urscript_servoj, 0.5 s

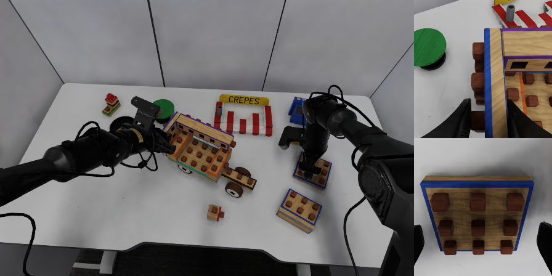R joints 9 124 -90 -15 68 -53, 397 -293 48, -9 -24 -97, 93 -38 0, 98. L joints -24 91 -52 4 9 -3, 389 137 153, 64 -29 -71, -41 -91 0, 27. Camera 20 -8 695, 56 4 -83, 7 -100 0
servoj([0.1499, 2.1646, -1.5696, -0.2600, 1.1938, -0.9238]) # right
rq_move(2) # right
servoj([-0.4234, 1.5853, -0.9073, 0.0684, 0.1656, -0.0444]) # left
rq_move(186) # left

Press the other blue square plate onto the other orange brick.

servoj([0.1399, 2.1615, -1.5502, -0.2564, 1.1800, -0.9215]) # right
rq_move(1) # right
rq_move(255) # left
